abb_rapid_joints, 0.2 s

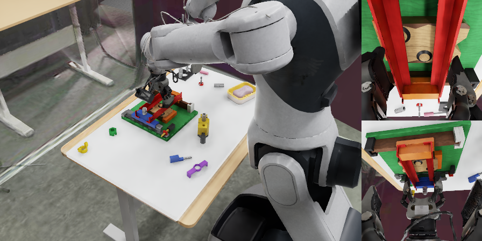R joints 33 -100 -101 -88 -164 29 27, 436 -152 165, 5 37 -93, -99 15 1, 108. L joints 14 -98 15 -36 -152 39 55, 463 -9 76, 0 0 -100, 100 -3 0, 74. Camera -219 846 883, 43 -64 -64, -83 -56 0
T_ROB_R: MoveAbsJ [32.7,-100.2,-101.0,-88.0,-163.7,28.8,27.4], vmax, fine, tool0;
T_ROB_R: g_MoveTo 107.8;
T_ROB_L: MoveAbsJ [13.8,-98.3,14.9,-35.7,-152.0,39.0,54.6], vmax, fine, tool0;
T_ROB_L: g_MoveTo 73.7;

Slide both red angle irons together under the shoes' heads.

T_ROB_R: g_MoveTo 108.8;
T_ROB_L: MoveAbsJ [14.1,-100.3,15.2,-31.2,-151.5,41.2,53.3], vmax, fine, tool0;
T_ROB_L: g_MoveTo 67.6;
